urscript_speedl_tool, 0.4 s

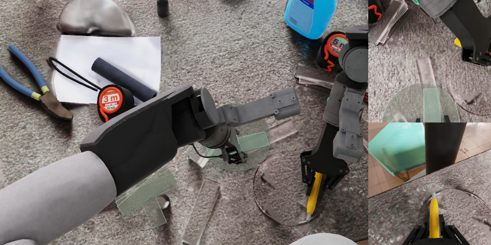R 248 1033 193, -22 60 -77, -96 0 27, 15. L 104 1030 283, 36 93 9, 25 0 -97, 41. Camera 1050, 0 95 30, 100 0 0

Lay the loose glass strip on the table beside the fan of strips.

speedl(in_tool([0.000, 0.000, 0.000, -0.01, 0.00, 0.01]), a=5) # right
rq_move(126) # right
speedl(in_tool([-0.004, 0.000, 0.001, 0.00, 0.00, 0.00]), a=5) # left
rq_move(199) # left
